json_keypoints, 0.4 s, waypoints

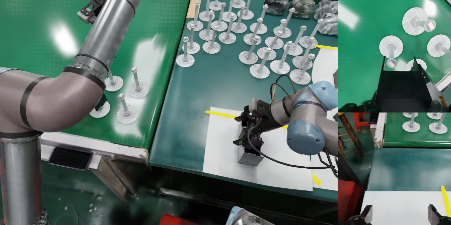R 387 -191 142, 10 53 -84, 98 -18 0, 87. L 709 318 260, -21 35 -91, -90 -44 4, 63. Camera 9 8 880, 53 4 -85, 2 -100 -4
{"right": {"points": [375.2, -254.9, 242.8, 334.5, -181.3, 141.8, 439.8, -200.5, 142.1]}, "left": {"points": [734.9, 275.2, 369.7, 672.0, 299.6, 262.1, 746.9, 335.8, 258.8]}}

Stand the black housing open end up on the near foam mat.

{"right": {"points": [388.1, -254.7, 229.0, 353.8, -145.4, 164.5, 459.3, -164.7, 164.9]}, "left": {"points": [697.6, 301.8, 409.4, 663.2, 280.8, 294.3, 705.4, 290.4, 288.2]}}
